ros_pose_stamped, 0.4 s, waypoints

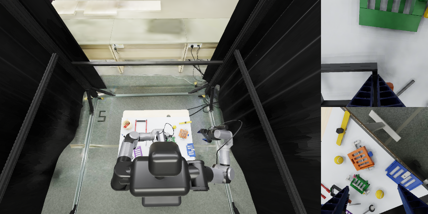R 294 -398 210, 23 28 -93, -70 -61 -36, 81. L 273 -7 39, 0 0 -100, -96 -29 0, 8. Camera 40 -1 1440, 42 -1 -91, -2 -100 1
right_pose: {position: {x: 0.2944, y: -0.3984, z: 0.2105}, orientation: {x: -0.897, y: 0.401, z: -0.047, w: 0.178}}
right_gripper: {position: 0.0813}
left_pose: {position: {x: 0.2728, y: -0.0072, z: 0.0386}, orientation: {x: 0.804, y: -0.594, z: -0.001, w: 0.001}}
left_gripper: {position: 0.0081}

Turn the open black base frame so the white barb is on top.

right_pose: {position: {x: 0.2942, y: -0.3985, z: 0.2104}, orientation: {x: -0.897, y: 0.401, z: -0.048, w: 0.178}}
right_gripper: {position: 0.0799}
left_pose: {position: {x: 0.2660, y: -0.0119, z: 0.0382}, orientation: {x: 0.706, y: -0.709, z: -0.002, w: 0.000}}
left_gripper: {position: 0.0000}
